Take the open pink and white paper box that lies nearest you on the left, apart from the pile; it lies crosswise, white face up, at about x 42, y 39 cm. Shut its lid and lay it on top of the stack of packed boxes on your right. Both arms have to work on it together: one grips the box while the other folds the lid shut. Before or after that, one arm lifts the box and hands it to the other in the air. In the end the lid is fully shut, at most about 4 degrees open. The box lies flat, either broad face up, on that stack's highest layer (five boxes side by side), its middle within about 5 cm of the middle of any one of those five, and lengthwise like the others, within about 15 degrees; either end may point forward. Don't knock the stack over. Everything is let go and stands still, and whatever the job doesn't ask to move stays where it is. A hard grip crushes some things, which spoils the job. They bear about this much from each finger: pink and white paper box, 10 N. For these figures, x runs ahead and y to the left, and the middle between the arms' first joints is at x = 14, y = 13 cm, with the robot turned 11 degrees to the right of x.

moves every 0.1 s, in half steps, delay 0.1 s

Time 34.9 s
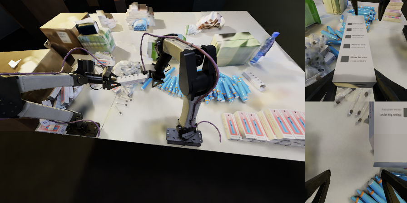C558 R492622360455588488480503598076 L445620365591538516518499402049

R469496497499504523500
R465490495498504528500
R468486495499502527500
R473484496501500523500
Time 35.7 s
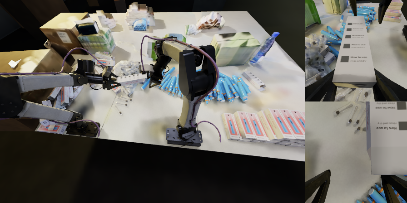C558 R489622360447584487482503598076 L445620365591538516518499402049

R514430500504498509500
R502424492501498509500
R495446486498498508500
R497466485497498507500
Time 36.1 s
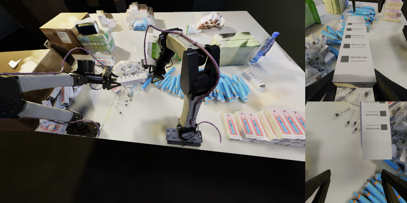C558 R492613362445583490482500598076 L445620365591538516518499402049

R497484485495498506500
R498488489497500507500
R497486495500500507500
R495488496500500507500
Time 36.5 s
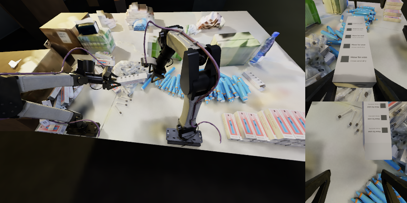C558 R492612361445583488482502598076 L445620365591538516518499402049

R495490496502500506500
R498490497
R499492498
R502494499
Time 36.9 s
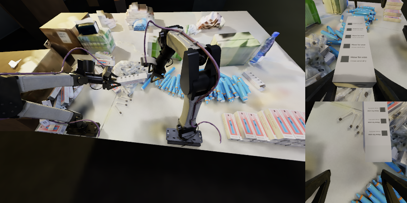C558 R491611360443581487482503598076 L445620365591538516518499402049

R502496499
hold
hold
R503504501
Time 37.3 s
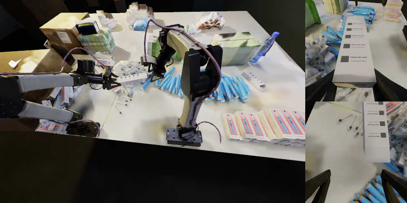C558 R491610360443581488482501598076 L445620365591538516518499402049

R501506502
R501504502
hold
hold
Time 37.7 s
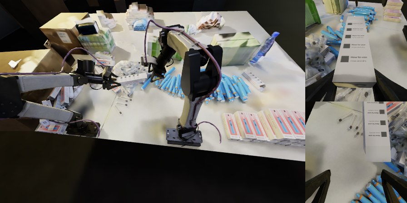C558 R492610360443581488482501598076 L445620365591538516518499402049

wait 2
R490498500
R479496497
R468506495
R462514494
R471530496
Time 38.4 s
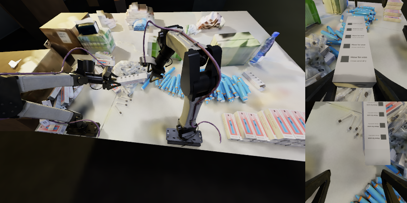C558 R490610360443581489482501598076 L445620365591538516518499402049

R483540500
R485542503
R482540505
R473528504
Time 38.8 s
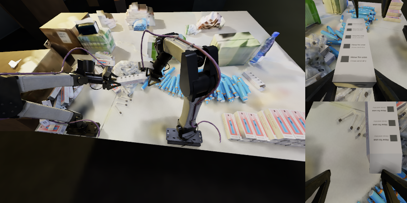C558 R487616359443581487482503598076 L445620365591538516518499402049

R471518503
R471508503
R473506504
R481502504
